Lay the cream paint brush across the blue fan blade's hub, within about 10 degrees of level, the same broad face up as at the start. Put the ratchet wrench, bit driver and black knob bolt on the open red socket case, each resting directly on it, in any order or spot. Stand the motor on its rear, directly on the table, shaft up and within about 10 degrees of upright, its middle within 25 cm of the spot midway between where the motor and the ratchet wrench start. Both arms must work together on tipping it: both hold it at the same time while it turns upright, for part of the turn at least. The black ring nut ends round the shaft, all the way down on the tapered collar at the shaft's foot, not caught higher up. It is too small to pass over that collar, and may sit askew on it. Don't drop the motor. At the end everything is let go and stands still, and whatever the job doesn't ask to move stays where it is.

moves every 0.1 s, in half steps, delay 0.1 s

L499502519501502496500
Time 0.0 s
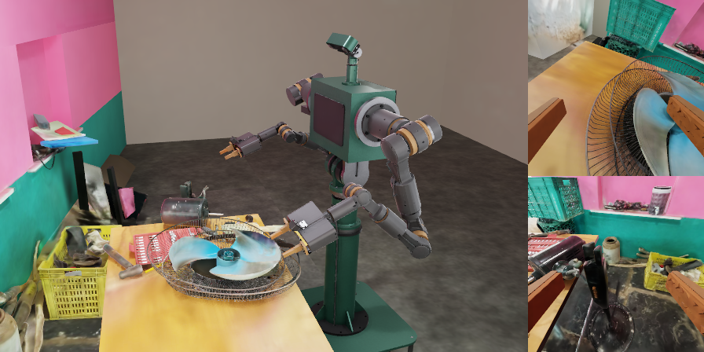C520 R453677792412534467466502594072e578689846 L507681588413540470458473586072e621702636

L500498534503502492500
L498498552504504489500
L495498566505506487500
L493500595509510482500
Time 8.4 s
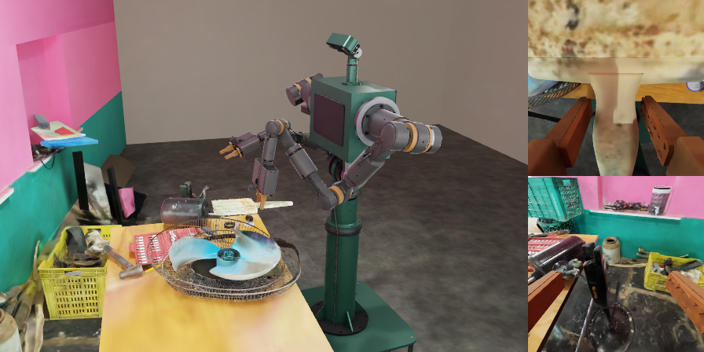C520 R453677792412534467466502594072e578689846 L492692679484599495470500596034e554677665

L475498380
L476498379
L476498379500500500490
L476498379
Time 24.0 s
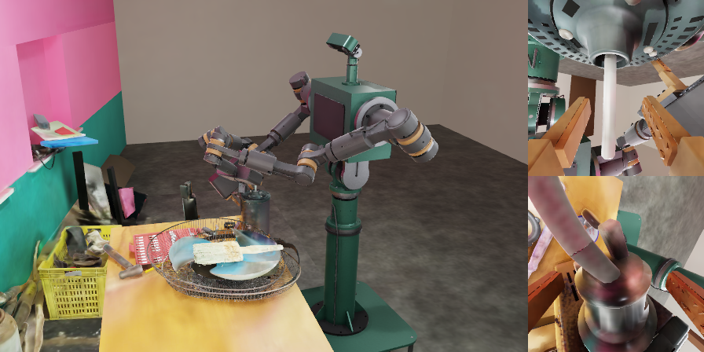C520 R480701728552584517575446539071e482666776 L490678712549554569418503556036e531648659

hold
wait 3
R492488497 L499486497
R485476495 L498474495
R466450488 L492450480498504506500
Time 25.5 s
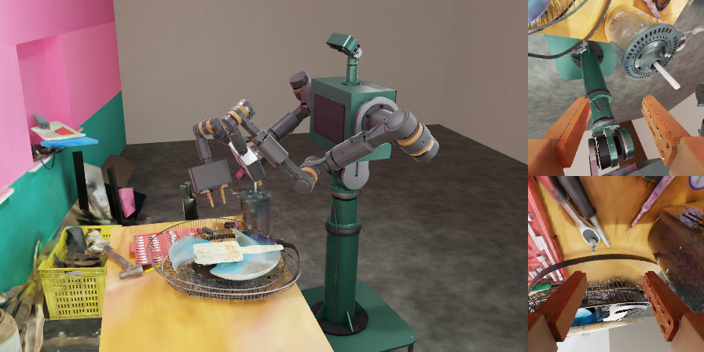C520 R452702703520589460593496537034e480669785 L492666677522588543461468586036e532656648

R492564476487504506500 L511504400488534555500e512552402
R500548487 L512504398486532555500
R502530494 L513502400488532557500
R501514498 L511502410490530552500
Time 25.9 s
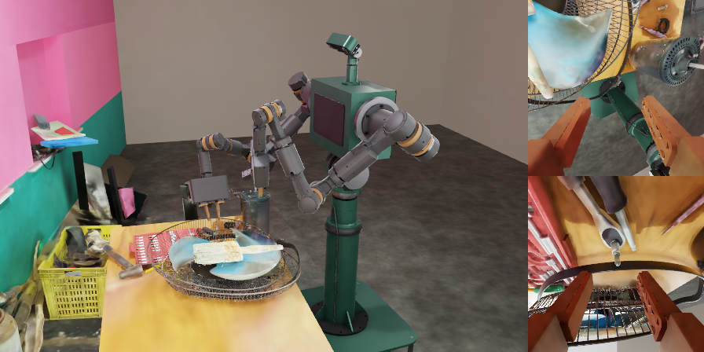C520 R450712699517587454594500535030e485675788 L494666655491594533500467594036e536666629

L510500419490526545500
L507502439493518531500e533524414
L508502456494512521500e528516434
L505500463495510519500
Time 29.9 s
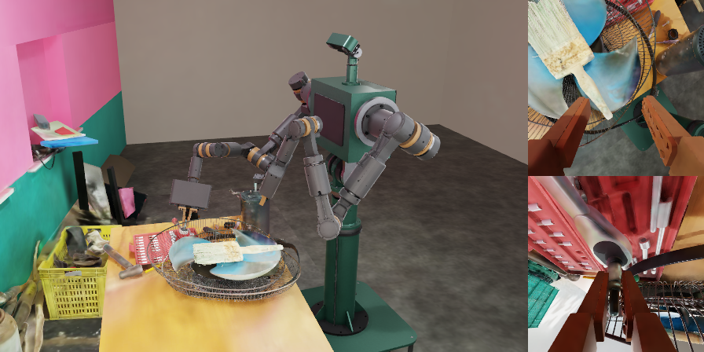C520 R425712685485581443598520502007e485672782 L496666638466589530529479593036e546674607

R503532499
R502520501
R500510500500498500523
R500502500500500500523
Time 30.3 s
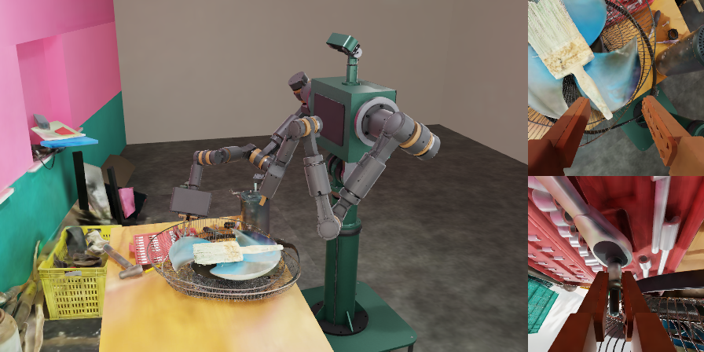C520 R425717684485581443598520503013e486674782 L496666638466589530529479593036e546674607

R500500500500500500516
R500502500500500500505
R499500502
hold
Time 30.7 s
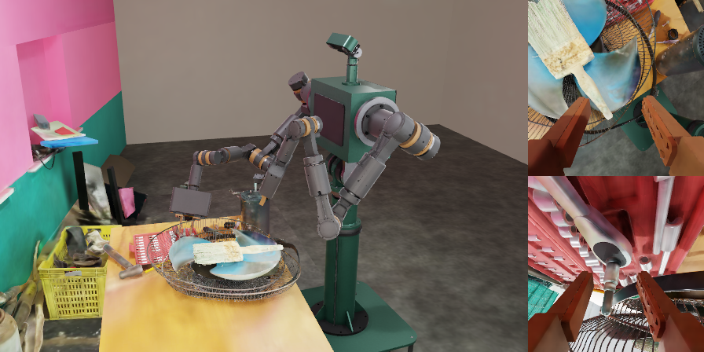C520 R425717684485581443598520503029e486674783 L496666638466589530529479593036e546674607

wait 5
R502488507
R505476517
R514462537504490501500
R523450555508482503500
R534468559514464509500
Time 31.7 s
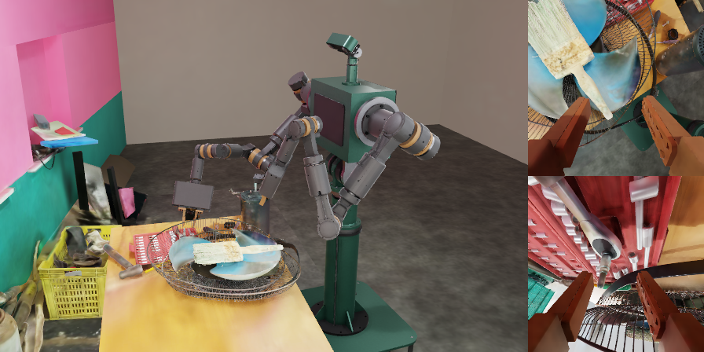C520 R429710692489583445597520510029e484674787 L496666638466589530529479593036e546674607

R545492559521446512500
R546500561523444513505
R546498561523444513505
R543504558522448510500
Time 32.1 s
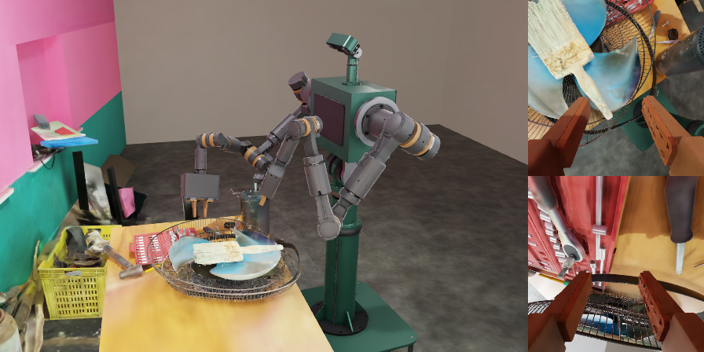C520 R440709705502591458582523553034e481673793 L496666638466589530529479593036e546674607

R538506552519450511500
R529530532514466507500
R517552512508482503500
R509546505504492501500
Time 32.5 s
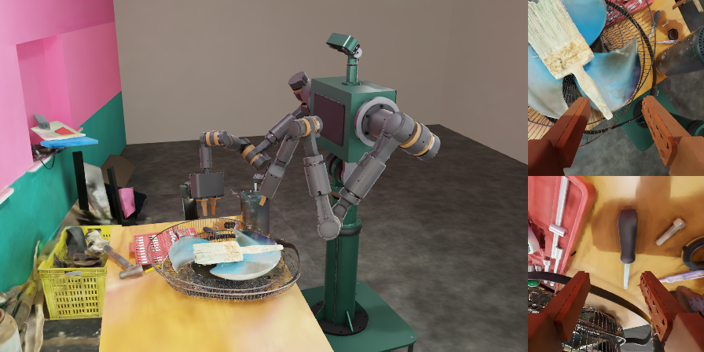C520 R446714712507595469562520575034e479672796 L496666638466589530529479593036e546674607

R503528499
R501512498
hold
hold
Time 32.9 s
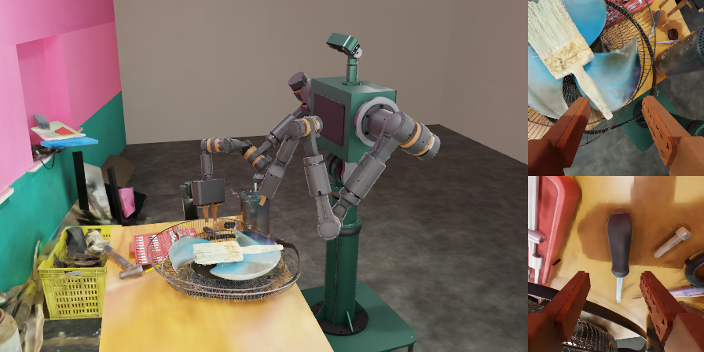C520 R446718712506595470562520576034e481674796 L496666638466589530529479593036e546674607

hold
R503512499500498500500
R505524498500496500500
R504532495
R503538491500498500500
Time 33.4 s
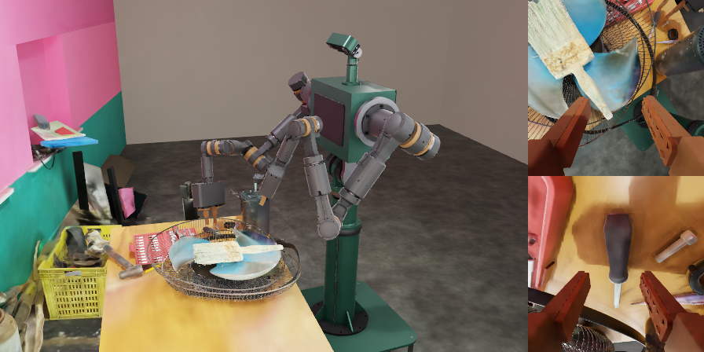C520 R446722711506595470561520577034e482675796 L496666638466589530529479593036e546674607

R505532493
R504520495
R501510496500500500473
R500502500500500500473
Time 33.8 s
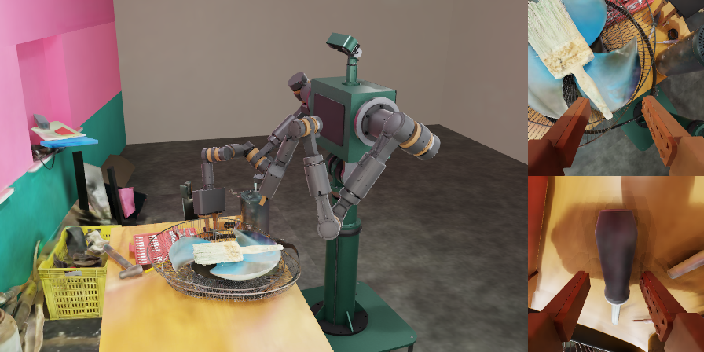C520 R447727710507595470561520577026e483676795 L496666638466589530529479593036e546674607

R500500500500500500482
R500500500500498500489
R500500500500500500489
R500500500500500500489
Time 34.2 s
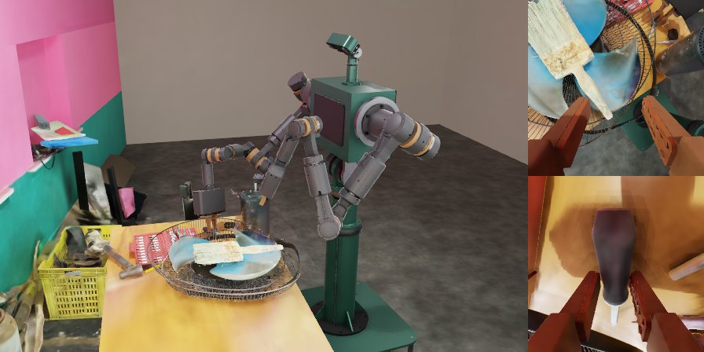C520 R447727710507595470560520577020e483676795 L496666638466589530529479593036e546674607

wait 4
R500486500
R499474502
R497448501500502500490
R495422502
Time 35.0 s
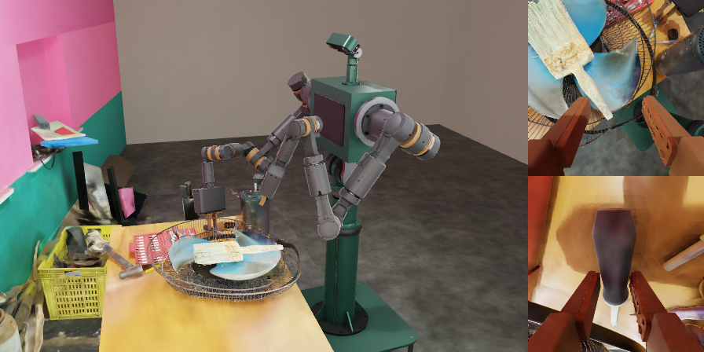C520 R448722711507595471560519577020e482675795 L496666638466589530529479593036e546674607

R470434483492524510490
R445456465487544519490
R440478459487548519490
R440492455484552520490
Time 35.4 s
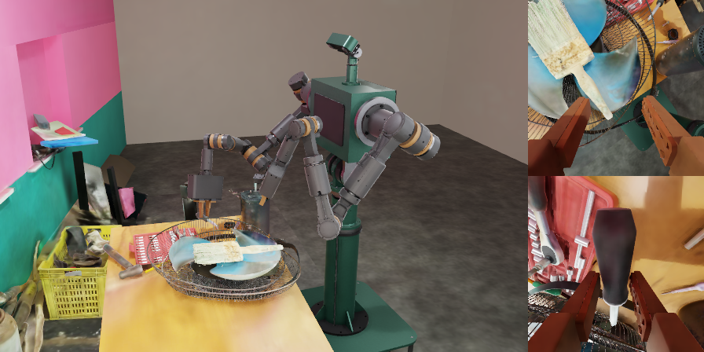C520 R437710705487592464576533556020e482674793 L496666638466589530529479593036e546674607

R450512461488544517490
R460528470491536514490
R480538484495518509490
R501548496
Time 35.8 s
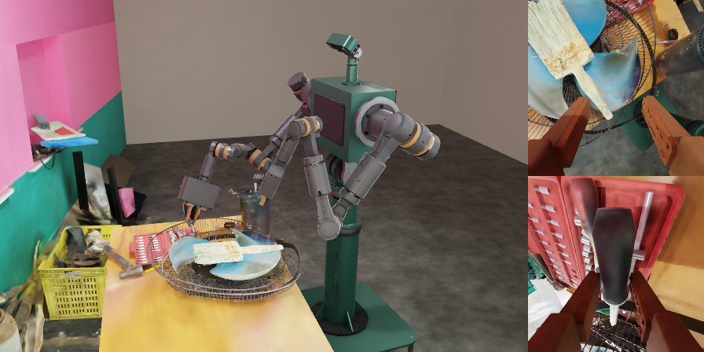C520 R428715698468587462584545532020e486677790 L496666638466589530529479593036e546674607

R502538501
R502522501
R500510500501500498514
R500502500500500500512
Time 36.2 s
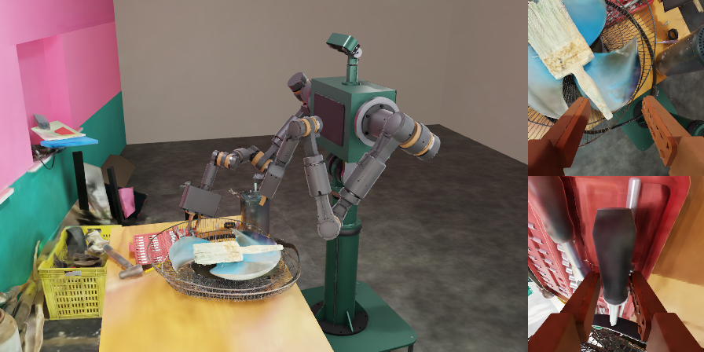C520 R429721698469587462584544532024e488679790 L496666638466589530529479593036e546674607

R498498499500500500506
hold
hold
hold
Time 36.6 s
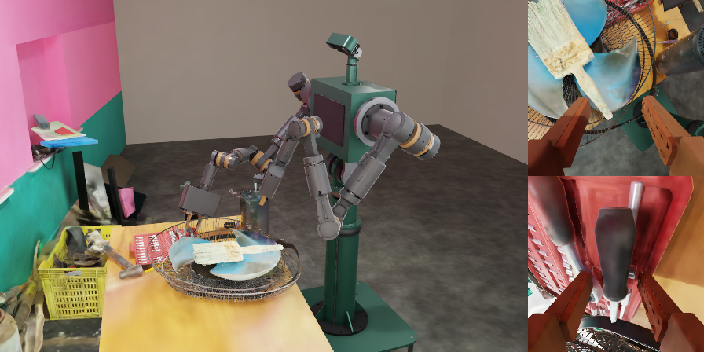C520 R429721698469587463584544532031e488678791 L496666638466589530529479593036e546674607

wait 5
R504490506
R507478509
R516454521499498502500
R521432535501494504500
R519434558505474517505
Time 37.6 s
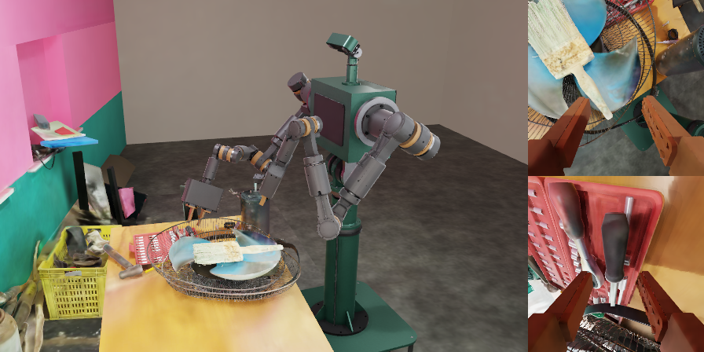C520 R432711703468587462583545534031e487679796 L496666638466589530529479593036e546674607

R517442576509456529505
R517446587512452532506
R519452588512452532500
R526452586510452531505
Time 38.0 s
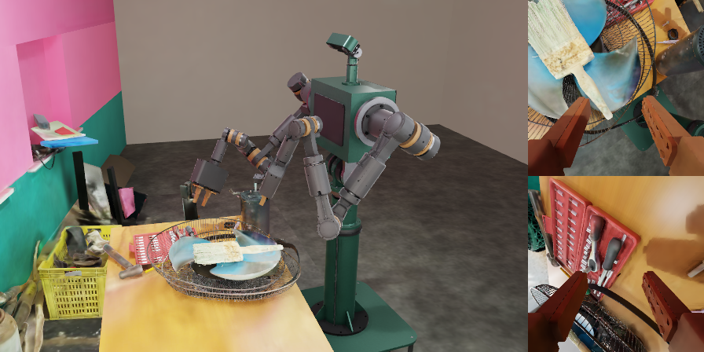C520 R436699720463582456552557563039e484679814 L496666638466589530529479593036e546674607

R532456586512452532500
R548460585512452532500
R561462584512452530500e508476618
R579470576512452530500e518474615
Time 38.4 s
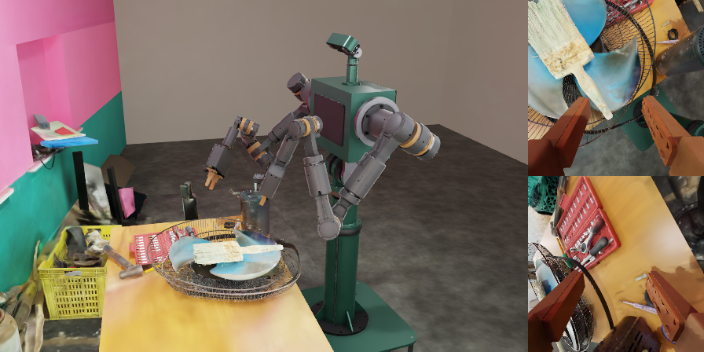C520 R447690738462577449510558581042e485677838 L496666638466589530529479593036e546674607

R588480575512452532500
R583498558510452531500
R572512541512452530500
R566526528514452531500
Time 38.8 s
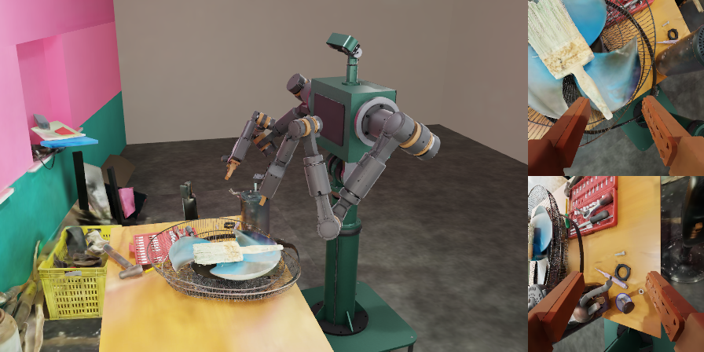C520 R464688750464573442465547581042e492672859 L496666638466589530529479593036e546674607

R558532515512452530500
R553544506513450528500
R546550502513452528500
R544552497512452530500
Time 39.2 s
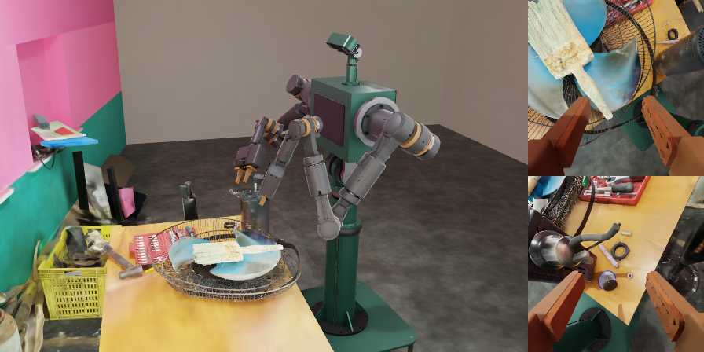C520 R476696750470570435428527563042e498668870 L496666638466589530529479593036e546674607

R541554492512452530500
R537556492513456528500
R533558491512458526500
R520558486507474515500
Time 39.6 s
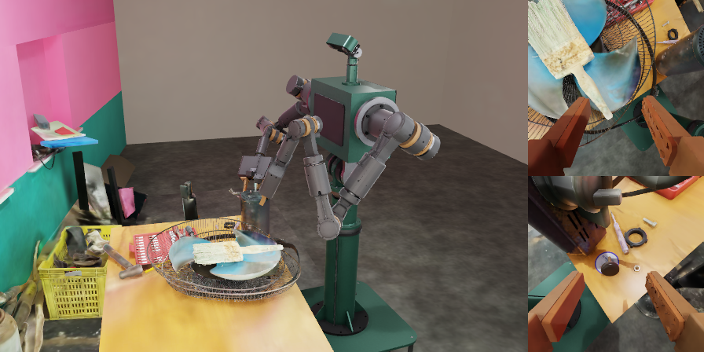C520 R484707748478570432406504535042e500666874 L496666638466589530529479593036e546674607

R505558485502490507500
R498540487
R498526493
R499512496
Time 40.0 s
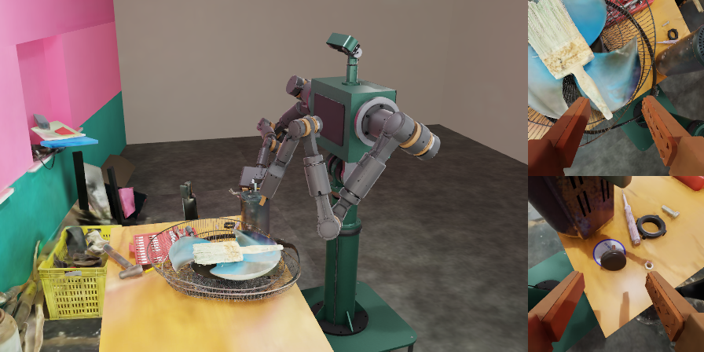C520 R484716745478570432405500531042e501668873 L496666638466589530529479593036e546674607

hold
hold
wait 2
R499510496
R497520490502498501500
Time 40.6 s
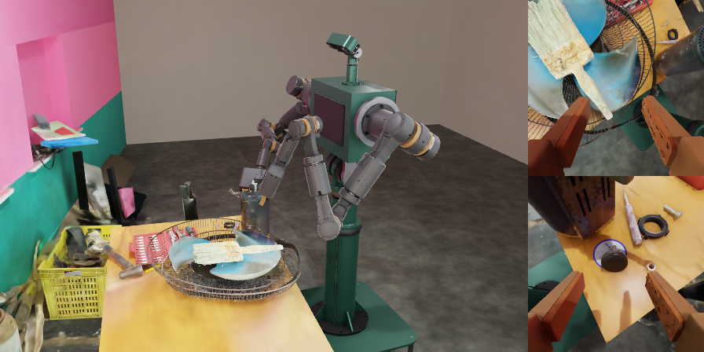C520 R484717745478570432405500530042e501669871 L496666638466589530529479593036e546674607

R495528483
R494532476
R492530474
R492526474
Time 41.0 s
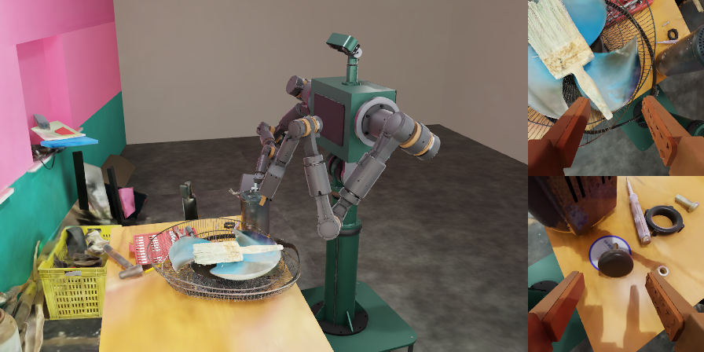C520 R483724741479571433405500530042e500672867 L496666638466589530529479593036e546674607

R495520479
R497514486
R498508493500500500475
R499502497500500500475
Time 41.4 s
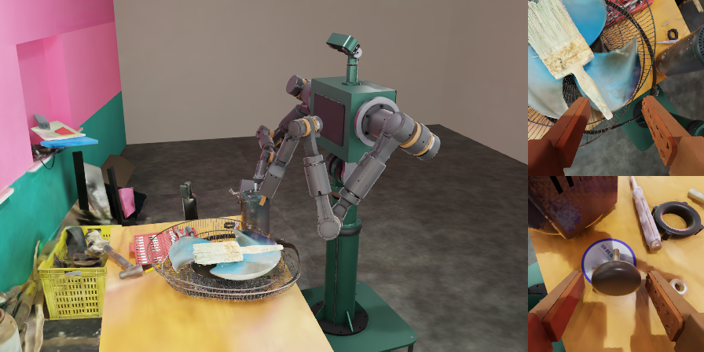C520 R482727738479571433404499529034e500674864 L496666638466589530529479593036e546674607

R500500500500500500484
R500500500500500500487
R500500500500500500487
R500500500500500500487
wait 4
R501488504
R503476510
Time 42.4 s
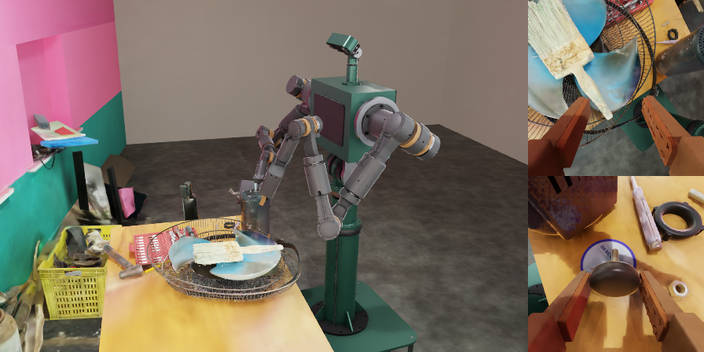C520 R482727737479571432404499529032e499673865 L496666638466589530529479593036e546674607

R497456526500502500490
R486438544500504500490
R447448559500512500490
R413466569500518500490
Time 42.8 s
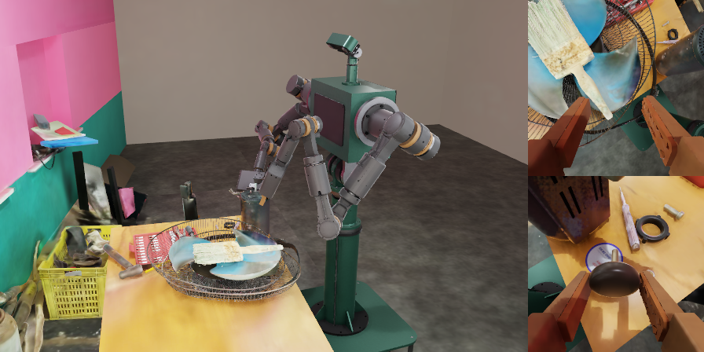C520 R478716746477571433406500533032e497667870 L496666638466589530529479593036e546674607

R397454543499516502490
R394440510499512502490
R395432483499510502490
R398426465499510502490
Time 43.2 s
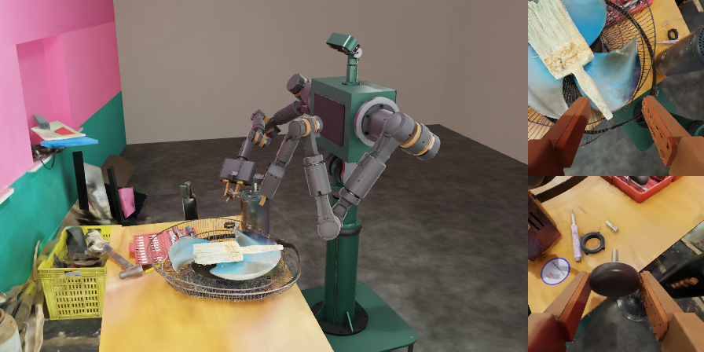C520 R456706751470571437410501544032e490658872 L496666638466589530529479593036e546674607

R399442444499510502490
R400460430499512502490
R406484419499516502490
R412502408499518502490
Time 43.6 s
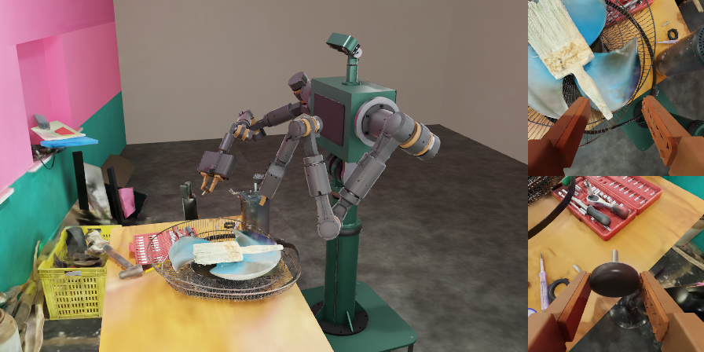C520 R434697737462570440415500553032e476657856 L496666638466589530529479593036e546674607

R422518406500518500490
R423528406500520500490
R429530402497520501490
R433534403498518499490
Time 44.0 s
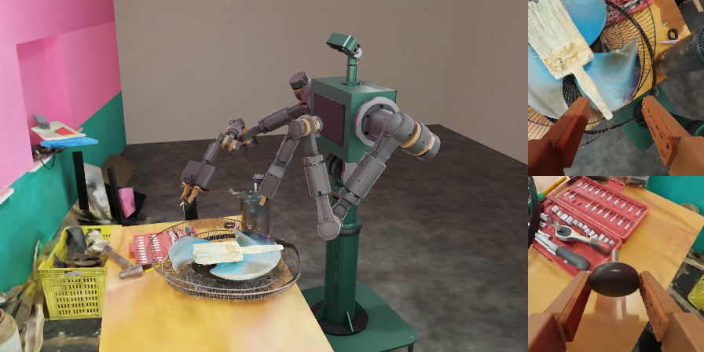C520 R417703717454570446424500565032e469660831 L496666638466589530529479593036e546674607

R431536409500518500490
R432534405500520500490e508510367
R447542423500516500490e518514385
R464548442500510500490
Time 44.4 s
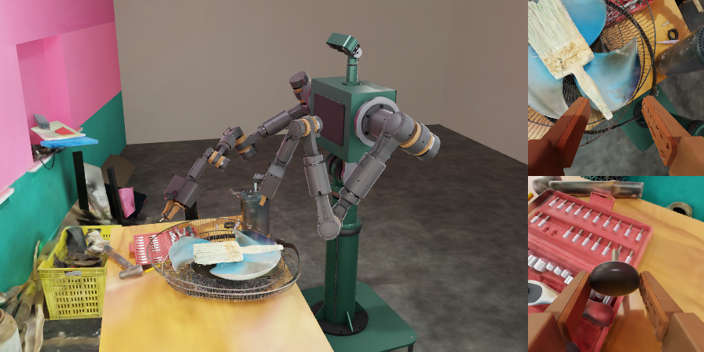C520 R403710698447570452433501575032e469663808 L496666638466589530529479593036e546674607

R481550470
R495548496
R503534499
R500522500
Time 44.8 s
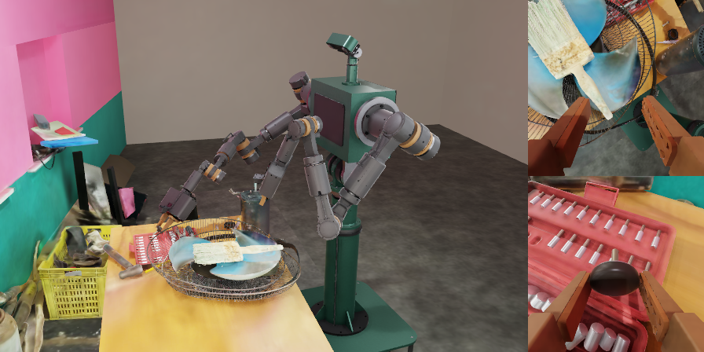C520 R400721695446570454435500576032e472665798 L496666638466589530529479593036e546674607

R500510500500500500514e511512493
R500502500500500500512e508510496
R503500499500500500507
hold
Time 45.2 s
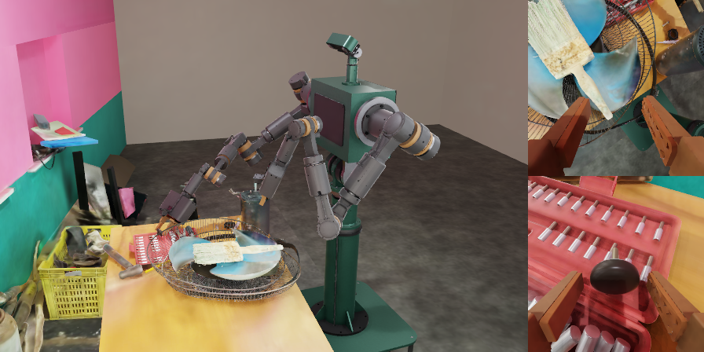C520 R400721695445570454436500576044e473666798 L496666638466589530529479593036e546674607

hold
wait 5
R505490504
R509478510
R525456520500504494500
